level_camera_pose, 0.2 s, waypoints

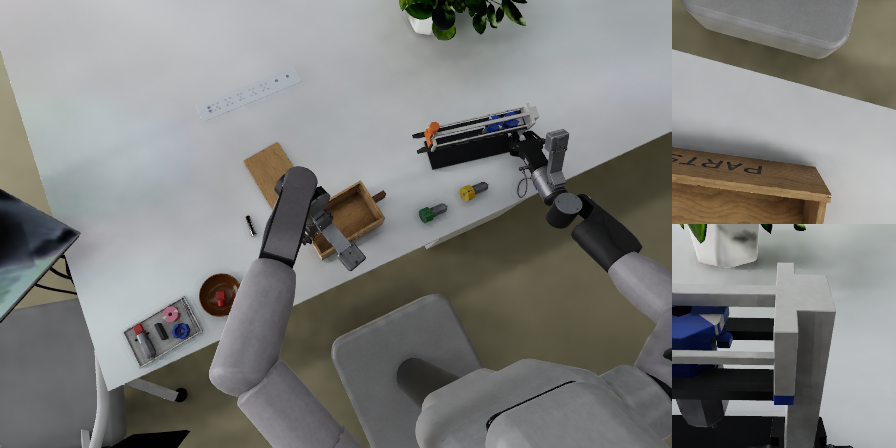R 488 1072 493, -22 30 93, 97 0 24, 16. L -43 1023 208, 6 100 -7, -75 0 -66, 50. Camera 1120, 0 98 22, 100 0 0
R622768373478530593597500524016 L489756302506600493425500434050

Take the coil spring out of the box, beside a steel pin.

R620768373477531592597500524001 L484756301506600494427501431046
